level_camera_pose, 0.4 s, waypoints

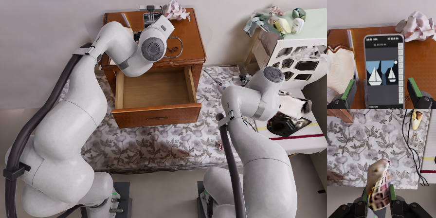R 345 844 465, -2 99 17, 99 0 14, 36. L -61 600 719, -8 53 85, 100 2 8, 91. Camera 1187, -1 87 48, 100 1 0
R586711366498599517599500514036 L485650430492553585600502508091

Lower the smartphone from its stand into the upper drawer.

R586711366498599517599500514000 L486651436494553585600500507091
